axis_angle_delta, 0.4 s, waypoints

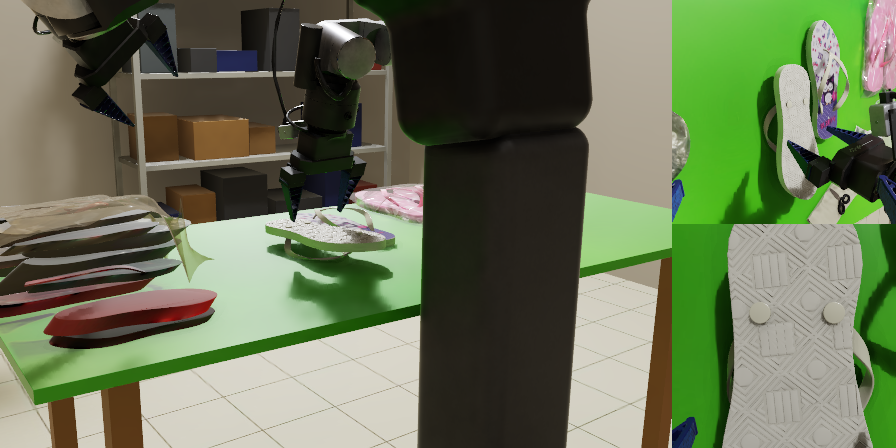R 357 -33 79, 31 0 -95, 7 -100 2, 103. L 415 236 282, 27 -67 -69, 0 -72 69, 102. Camera -648 695 347, 77 -59 -23, -61 -79 0

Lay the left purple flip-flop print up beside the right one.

right position: 1.0 0.0 -3.7; rotation: -0.31 0.93 -0.22 0.3; gripper: 9.9
left position: 0.0 0.0 0.0; gripper: 10.3
